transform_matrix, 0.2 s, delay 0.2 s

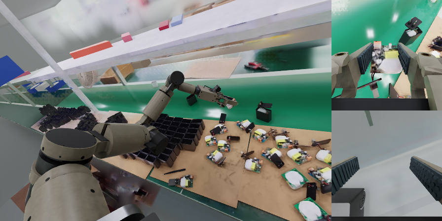R 459 -435 -203, 42 -3 -90, 1 -100 4, 76. L 776 454 82, 57 -50 -65, -53 -83 17, 39. Base. Head 55 50. Camera 286 38 619, 30 76 -57, 72 -57 -39
right matrix: 0.905 0.015 0.425 0.459 0.032 -0.999 -0.032 -0.435 0.424 0.042 -0.905 -0.203; gripper: 0.076
left matrix: 0.621 -0.535 0.574 0.776 -0.248 -0.828 -0.503 0.454 0.744 0.170 -0.646 0.082; gripper: 0.039
base: 0.000 0.000 0.000
head: 0.961 0.873

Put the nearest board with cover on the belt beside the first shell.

right matrix: 0.905 0.015 0.425 0.459 0.032 -0.999 -0.032 -0.435 0.424 0.043 -0.905 -0.203
left matrix: 0.698 -0.187 0.691 0.812 -0.121 -0.982 -0.144 0.612 0.706 0.017 -0.708 0.035; gripper: 0.000
head: 0.959 0.872
